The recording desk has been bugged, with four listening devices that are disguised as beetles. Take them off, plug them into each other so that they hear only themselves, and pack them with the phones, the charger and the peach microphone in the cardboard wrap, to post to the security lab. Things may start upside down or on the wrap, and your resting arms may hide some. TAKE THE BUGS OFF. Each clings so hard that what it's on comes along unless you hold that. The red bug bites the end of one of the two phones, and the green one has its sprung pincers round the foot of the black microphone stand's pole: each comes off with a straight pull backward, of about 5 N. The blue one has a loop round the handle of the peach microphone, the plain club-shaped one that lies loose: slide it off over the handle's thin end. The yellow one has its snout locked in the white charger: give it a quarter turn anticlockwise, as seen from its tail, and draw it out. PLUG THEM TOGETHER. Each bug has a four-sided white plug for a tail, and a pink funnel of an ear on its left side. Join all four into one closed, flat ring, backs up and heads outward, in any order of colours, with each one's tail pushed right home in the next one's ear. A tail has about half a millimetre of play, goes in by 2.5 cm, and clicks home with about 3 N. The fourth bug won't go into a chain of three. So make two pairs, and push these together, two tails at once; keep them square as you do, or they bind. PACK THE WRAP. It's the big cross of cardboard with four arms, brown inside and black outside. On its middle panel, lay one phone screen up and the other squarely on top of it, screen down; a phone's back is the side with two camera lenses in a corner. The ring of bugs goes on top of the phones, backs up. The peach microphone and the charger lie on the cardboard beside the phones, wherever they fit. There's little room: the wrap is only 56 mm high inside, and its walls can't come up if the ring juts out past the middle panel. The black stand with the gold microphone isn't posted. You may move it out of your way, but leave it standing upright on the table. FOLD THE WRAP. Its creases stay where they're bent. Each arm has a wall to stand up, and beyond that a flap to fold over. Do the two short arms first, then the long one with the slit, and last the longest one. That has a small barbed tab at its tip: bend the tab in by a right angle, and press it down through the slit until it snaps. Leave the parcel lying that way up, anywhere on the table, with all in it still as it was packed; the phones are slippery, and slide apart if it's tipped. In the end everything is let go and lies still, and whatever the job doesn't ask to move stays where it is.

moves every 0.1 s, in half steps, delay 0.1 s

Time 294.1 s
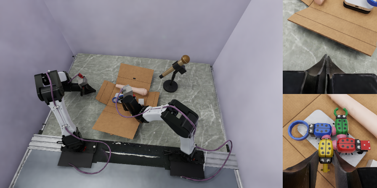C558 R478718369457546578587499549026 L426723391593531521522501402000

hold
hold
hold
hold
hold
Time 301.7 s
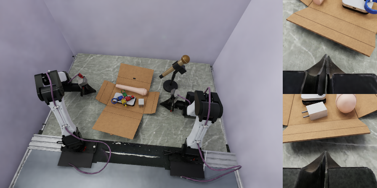C558 R536724368407515533534503594000 L426723390593531521522500402000

R500490482503492506500
R500492482501492506500
R500494484500494504500
R499496486
R497498490
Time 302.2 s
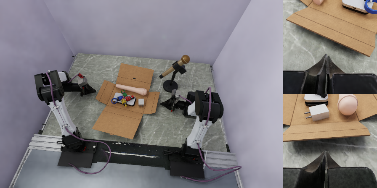C558 R537723367406512531531502595000 L426723390593531521522500402000

R497498494
R500498496
hold
hold
hold
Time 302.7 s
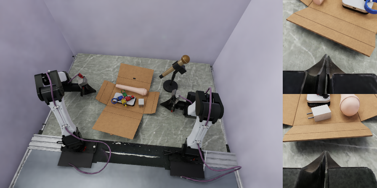C558 R536722366405511530530502595000 L426723390593531521522500402000

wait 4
L500470500499508510500
L500438498500516516500
L516424495500526526500
L529418489501532534500
L556440473500536538500
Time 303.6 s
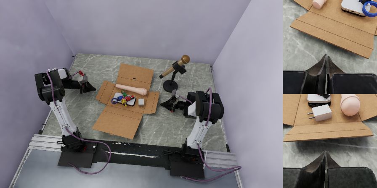C558 R536722366405511530530503595000 L427718391593535515516501401000

L571462465498536540500
L561482468497528536500
L558494472498524538500
L556502477500522538500
L550504479501520536500
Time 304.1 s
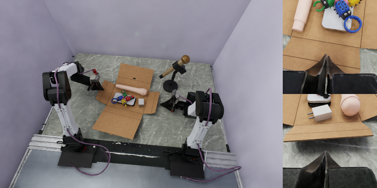C558 R536722366405511530530503595000 L443713386586550494492502400000

L549512483503518534500
L537518486503514532500
L518514494504508526500
L506518499506504522500
L498520504506502518500
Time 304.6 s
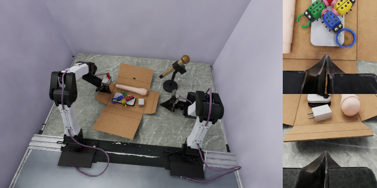C558 R536722366405511530530503595000 L454717382577561482478499402000

L498524502505502516500
L498516504505500514500
L498518504503500512500
L496518504503500512500
L494520505503500512500
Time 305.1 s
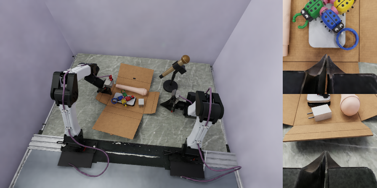C558 R536722366405512530530503595000 L455720382575564482477500403000

L496524502501500512500
L496526500499500512500
L496526500499500512500
L494522501499500510500
L492518501499500510500
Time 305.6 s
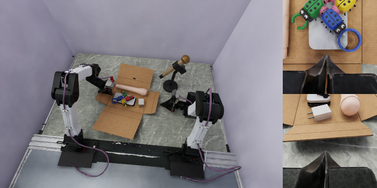C558 R536722366405512530531503595000 L456722382573565482475501403000

L490514501499498510500
L490512503501498510500
L492510503501498510500
L492508501501498508500
L492506501501498508500
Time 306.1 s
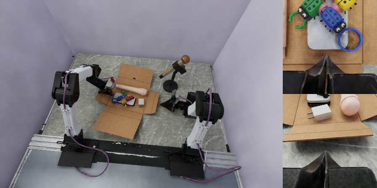C558 R536722366405512530531503595000 L456724382572567482475500403000

L494504501
hold
hold
L500494500
L502494500
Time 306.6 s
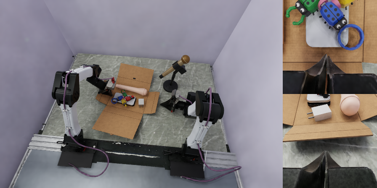C558 R536722366405512530531503595000 L455725382570569482476499403000

L502494500
L502494500
L502494502
L502494502
L508496501
L514498499
L518502498
L518500498
L516498500
L514494503
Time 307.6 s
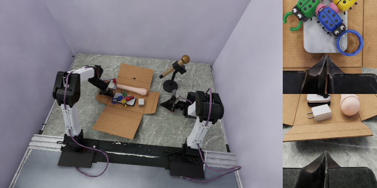C558 R536722366405512530531503595000 L457726381570569481475498403000

L514492503
L512492503
L508494501
L504494504
L502494502
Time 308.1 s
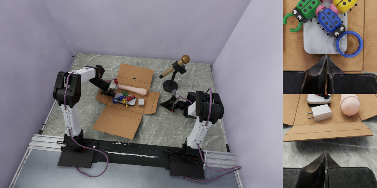C558 R536722366405512530531503595000 L459726381570569482476499403000

L502494504
L502494504
L502496502
L502496502
L502496502
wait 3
L492486503499492490500
L482472506498484482500
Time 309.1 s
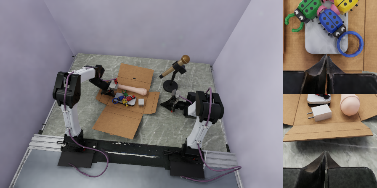C558 R536722366405512530531503595000 L459725381570569482476500403000

L469446509498480476500
L455426516500474474500
L440424522499474472500
L433432518497476472500
L423454519495478472500
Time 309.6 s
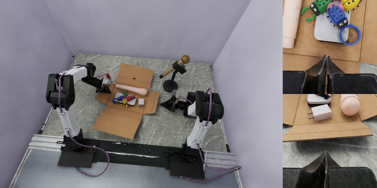C558 R536722366405512530531503595000 L452716384580560493489502401000

L416470526497478472500
L434482522500484476500
L432496522498486476500
L430504521498486474500
L438504520498488478500
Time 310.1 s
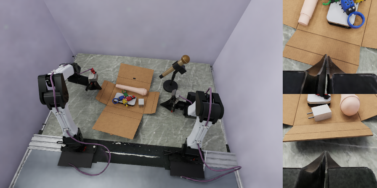C558 R536722366405512530531503595000 L438711388587549505504503400000

L437510518498484478500
L447514515498486478500
L465514513498490480500
L475528510498490482500
L488534505499490484500
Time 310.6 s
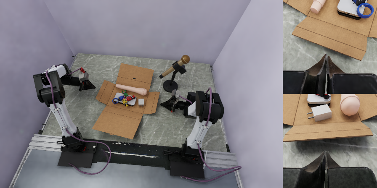C558 R536722366405512530531503595000 L427713391591540514514502401000

L494536505499492486500
L496544502497492488500
L494546503497492490500
L494544501497492492500
L494540501495492492500
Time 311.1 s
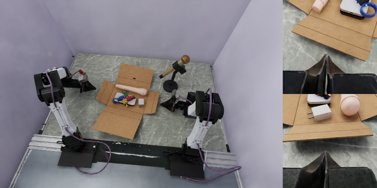C558 R536722366405512530531503595000 L428716391592535517517503401000

L492538503495492492500
L492538503493492491500
L492538501493492491500
L492532499493494493500
L492526499493494495500
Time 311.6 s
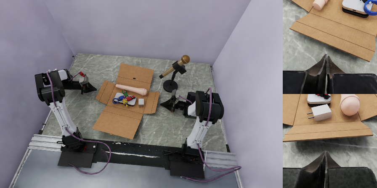C558 R536722366405512530531503595000 L428720391593533519519504402000

L492520499493496495500
L492520497491496495500
L492520497491496495500
L492520497491496495500
L494516497491496495500
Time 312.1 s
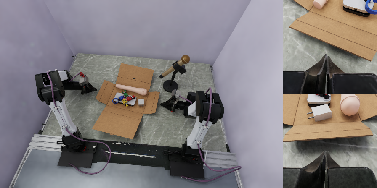C558 R536722366405512530531503595000 L428721392593532520520503402000

L496508498496498496500
hold
L502496500
hold
hold
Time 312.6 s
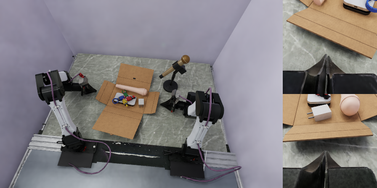C558 R536722366405512530531503595000 L427723391593531520521499402000

hold
hold
hold
R488506505 L515504507
R477514512 L529510511
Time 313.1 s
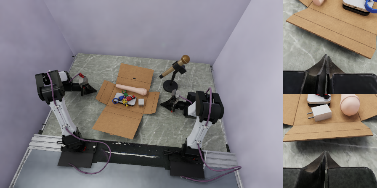C558 R536722366405512530531502595000 L427723391593531520521499402000

R465520517 L543514514
R460524520 L557518511
R464502519 L549496509
R472478523 L531470511506498503500
R474462525 L521446512509498505500
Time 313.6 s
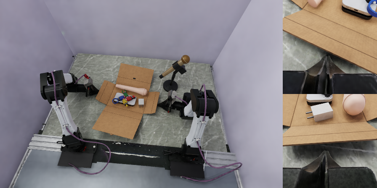C558 R531726367405512529529504595000 L434727391593531518520496402000

R472456523 L521436506508498503500
R462448526506502501500 L530436499506500503500
R456446526506502501500 L537438492
R454454528506502501500 L549442487
R455458530506502501500 L553444485
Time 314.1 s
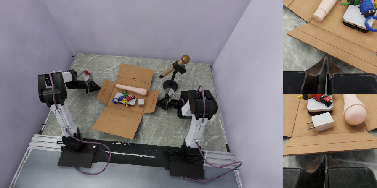C558 R526722368405513529530505595000 L437717393593531521522499402000

R455462532508504501500 L555452485
R455464532508504501500 L557456487
R455470532510504501500 L559466488
R455474532510504503500 L561470490
R467476529510504503500 L560482492
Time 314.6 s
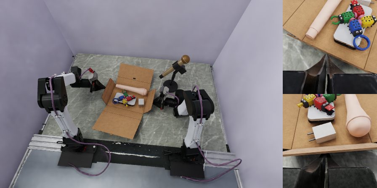C558 R519721369405514529530506595000 L446710389593530519521498402000

R476478526508504503500 L556488495504496504500
R484482524508504503500 L540494500504496504500
R488484523508502501500 L532500503504496504500
R488484523508502501500 L530504503506496503500
R488484521508502501500 L532510499507498505500
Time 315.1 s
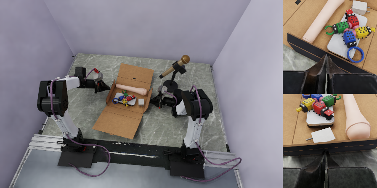C558 R516720371405513530530505595000 L453709388593530519521496402000

R490486517506502501500 L530510497507500505500
R493492511 L526512498507500505500
R499496506 L524516498507500505500
R500496504 L522522494505500506500
R500498500 L520524494505500506500
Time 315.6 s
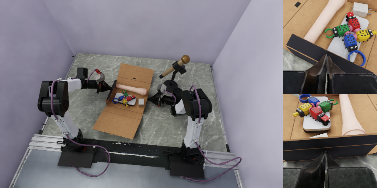C558 R515718373406512531531502595000 L456710388594529520522497402000

L518524494503500508500
L515522493501498508500
L513522493499498508500
L513522493499498506500
L511522493499498508500
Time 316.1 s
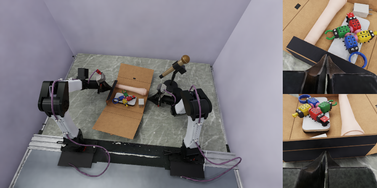C558 R515718373406512531531502595000 L457710388594529520521499402000

L511522493499498508500
L509520493499498506500
L505516493
L498510496
L494504501
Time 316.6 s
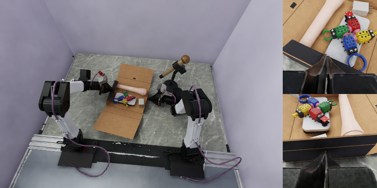C558 R515718373406512531531502595000 L459712387593530520521500402000

L492502501
L492502501
L492502501
L494502501
L496502500
L496502500
L496500502
L496502502
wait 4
R510496497 L500492500
R518490494 L504482500
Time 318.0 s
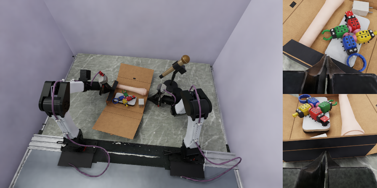C558 R515718373406512531531502595000 L459713387593531520521500402000

R520480494 L504462500
R517470492 L504444500
R516464497 L492436505
R514464495 L481428514505506493500
R509468493 L456430528511506493500
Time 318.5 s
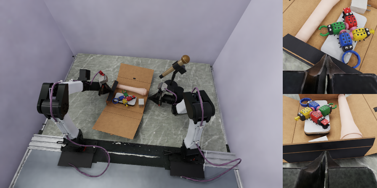C558 R516714373406512531532503595000 L458712385591536521524494403000

R510468495 L437440532515508491500
R502474496 L442466524513510489500
R494480499 L457494514511512487500
R494488501 L488524503508514483500
R496492502 L508538503512514483500
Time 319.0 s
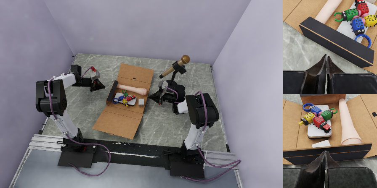C558 R516709372406512531532504595000 L444711389589540523527496404000

R499490506 L525528510516512482500
R499490506 L533522509518510482500
R499488506506498501500 L547498512520508482500
R499488506506498501500 L562480514520508482500
R487488509506498501500 L556470517518508482500
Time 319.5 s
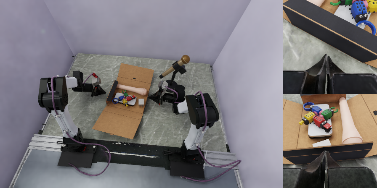C558 R516710372406513531532505595000 L445722386589540520525494403000

R475486512506498501500 L542460522518506482500
R465490513 L527452528519506484500
R463498515 L520452524517506484500
R475502514 L520454518517506484500
R477510514 L520454518517506484500
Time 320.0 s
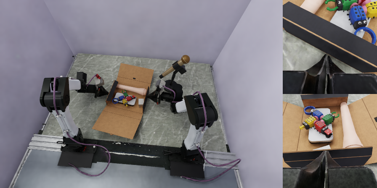C558 R512708373405512530530502595000 L449723386590539520525494403000

R477516512 L520456516515508485500
R477520512 L517460510513508487500
R481518510 L513470505507506489500
R485522509 L509478505507504493500
R487524509 L507486505506504495500
